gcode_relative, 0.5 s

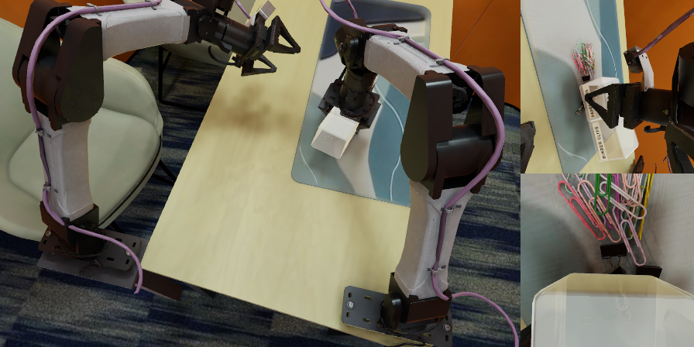R 404 -161 53, 7 -3 -100, -27 -96 1, 68. L 448 5 166, 18 -86 -49, -14 -51 85, 90. Camera -89 -66 707, 43 9 -90, 22 -98 0

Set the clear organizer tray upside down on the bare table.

T1 G91 G1 X11.6 Y-5.1 Z-9.9 A-0.6 B0.8 C0.8 S27.6
T2 G91 G1 X-0.2 Y0.5 Z0.2 A0.0 B0.0 C0.0 S89.6
